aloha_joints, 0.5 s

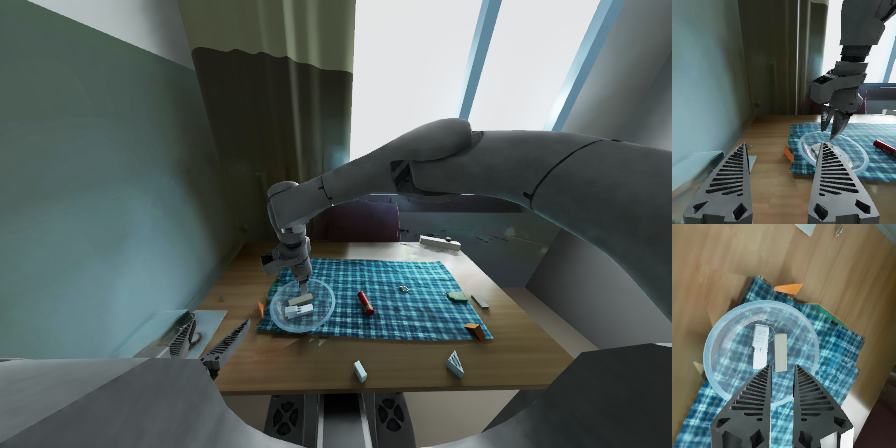R joints 17 8 -114 -82 45 -59 39, 254 128 84, 26 0 -96, 90 37 25, 37. L joints 165 -6 -14 -148 -11 -8 -13, 58 291 165, 97 0 -24, 0 -100 0, 118. Base. Camera -243 25 586, 89 -3 -45, -3 -100 1
[2.886, -0.105, -0.238, -2.591, -0.184, -0.148, -0.219, 0.99, 0.289, 0.137, -1.987, -1.425, 0.793, -1.026, 0.680, 0.31, 0.000, 0.000, 0.000]

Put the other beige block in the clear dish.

[2.886, -0.105, -0.238, -2.591, -0.184, -0.148, -0.219, 0.99, 0.450, -0.317, -2.137, -1.902, 0.626, -0.813, 0.714, 0.32, 0.000, 0.000, 0.000]
